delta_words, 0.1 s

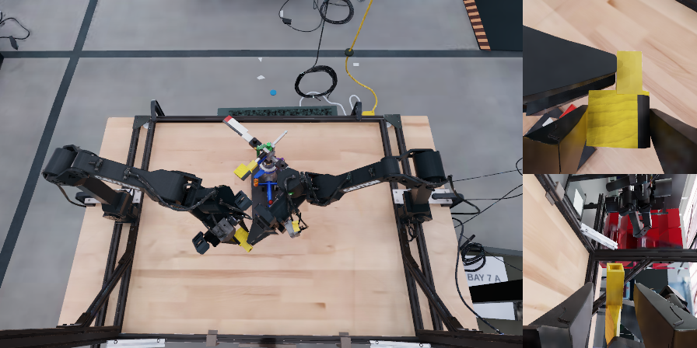R -40 839 179, -69 21 -69, -23 -97 -7, 29. L -75 838 193, 54 79 -28, -70 24 -67, 40. Camera 1023, -2 92 40, 100 2 0

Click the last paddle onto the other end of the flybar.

R left 5 down 1 near 4 tipaway 0 close 1 L right 0 tipaway 0 close 40
